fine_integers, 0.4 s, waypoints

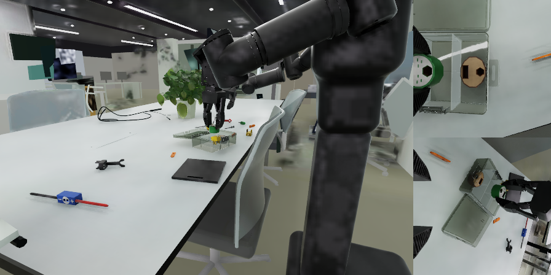R 475 -281 129, -1 87 -50, 97 13 22, 55. L 417 -14 85, 0 0 -100, -94 34 0, 41. Camera 89 833 297, 38 -89 -28, -92 -39 -1
47514,-28119,12946,-13920,-18182,-10440,5526,41661,-1358,8515,-18013,25702,-32,4061

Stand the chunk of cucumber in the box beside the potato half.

47509,-28097,12954,-13935,-18181,-10433,5570,41706,-1318,6422,-17734,25565,202,2882
